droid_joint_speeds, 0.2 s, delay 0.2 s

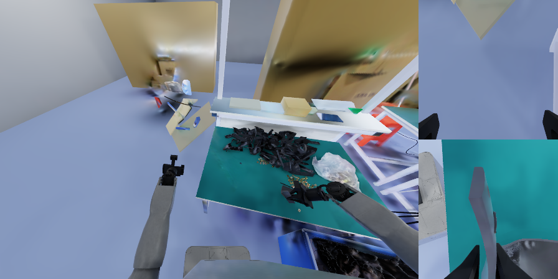R joints 28 -61 -3 103 -14 -13 59, 376 -386 115, 15 59 -79, 94 -34 -8, 13. L joints -6 9 1 -97 -1 40 0, 595 305 83, 78 11 -62, 1 -99 -17, 89. Torso joints -275. Base. Camera 157 60 817, 69 0 -72, 0 -100 0

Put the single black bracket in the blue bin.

[0.44, 0.05, -0.40, 0.12, -0.03, 0.00, -0.09, 0.91, 0.00, 0.00, 0.00, 0.00, 0.00, 0.00, 0.00, 0.01, 0.000, 0.000, 0.000, 0.00]
